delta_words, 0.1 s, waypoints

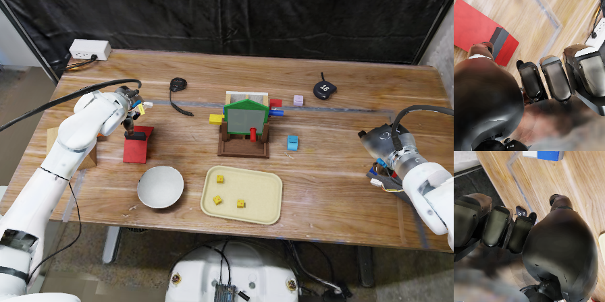R 360 661 386, 23 93 27, 11 26 -96, 35, tips 3 -135 244, 3 -179 244, 13 -139 144, 30 -147 140, 45 -146 122. L -291 777 562, -39 92 2, 5 0 100, 44, tips -43 132 240, -43 185 240, -17 145 149, 0 151 138, 18 158 128. Camera 900, 0 86 52, 100 0 0

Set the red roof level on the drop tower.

R right 0 tipaway 0 open 1t500500500i500501500l500500500 L right 10 up 1 tipleft 8 open 3t500500500i500500500l500500500
